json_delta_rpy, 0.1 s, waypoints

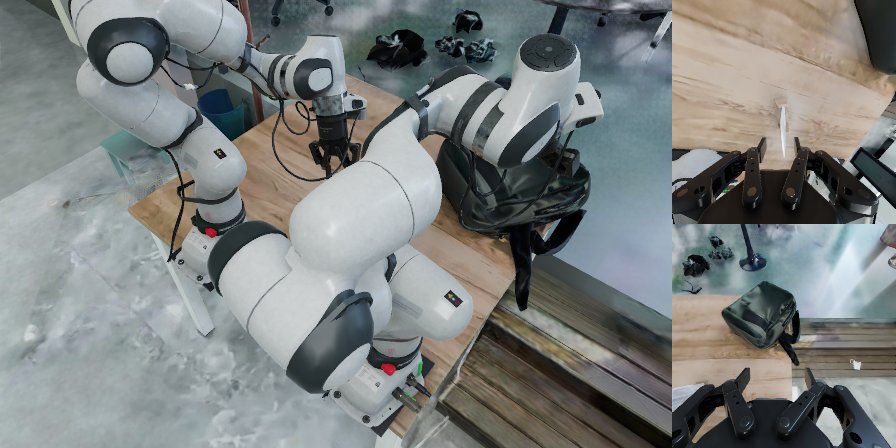R 350 -334 395, 48 -3 -88, -1 -100 3, 89. L 262 99 170, -18 -28 -94, 31 -93 22, 50. Camera -417 -476 1004, 50 43 -76, 65 -76 -1

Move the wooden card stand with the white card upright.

{"left": {"position": {"x": 3.2, "y": -9.0, "z": 2.8}, "rotation": {"roll": -1.2, "pitch": -0.8, "yaw": -0.5}, "grip": 0.56}}
